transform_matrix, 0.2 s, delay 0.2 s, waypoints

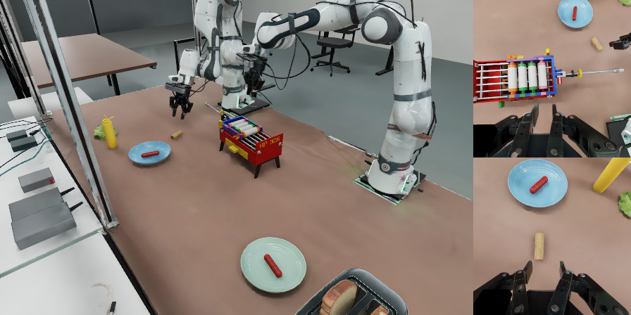R 433 -451 99, 37 6 -93, 38 -92 9, 51. L 221 -103 283, 21 -6 -97, -12 -99 4, 24. Camera 1126 908 806, -53 -65 -55, -78 63 0
right matrix: 0.850 0.377 0.367 0.433 0.383 -0.922 0.059 -0.451 0.360 0.090 -0.928 0.099; gripper: 0.051
left matrix: 0.970 -0.117 0.214 0.221 -0.106 -0.992 -0.062 -0.103 0.219 0.037 -0.975 0.283; gripper: 0.024

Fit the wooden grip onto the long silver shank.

right matrix: 0.861 0.371 0.348 0.431 0.343 -0.929 0.141 -0.432 0.375 -0.002 -0.927 0.078; gripper: 0.050
left matrix: 0.838 -0.348 0.419 0.235 -0.401 -0.915 0.043 -0.102 0.369 -0.204 -0.907 0.279
